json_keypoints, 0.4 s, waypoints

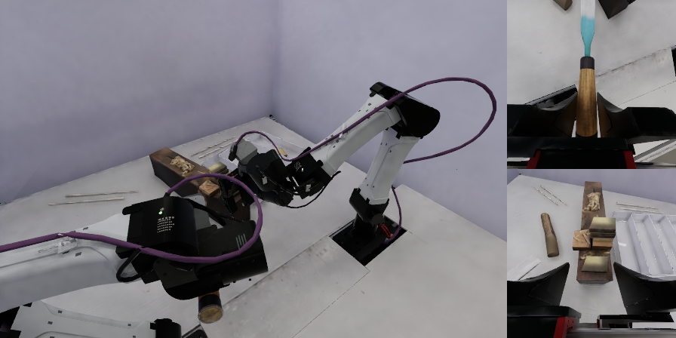R 246 -15 141, 94 20 -28, 23 -97 6, 85. L 39 171 168, 59 -33 -74, -37 -92 12, 33. Camera -251 274 633, 65 -47 -60, -59 -81 0
{"right": {"points": [132.9, -39.2, 174.6, 233.6, 36.2, 137.9, 257.6, -66.2, 144.6]}, "left": {"points": [-31.5, 210.9, 256.5, 29.1, 146.9, 170.9, 48.3, 195.5, 164.4]}}

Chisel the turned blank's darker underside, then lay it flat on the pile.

{"right": {"points": [147.7, -45.5, 224.4, 220.7, 16.6, 134.9, 239.4, -87.4, 140.5]}, "left": {"points": [-31.5, 210.9, 256.4, 31.0, 151.8, 170.3, 46.3, 190.4, 165.0]}}
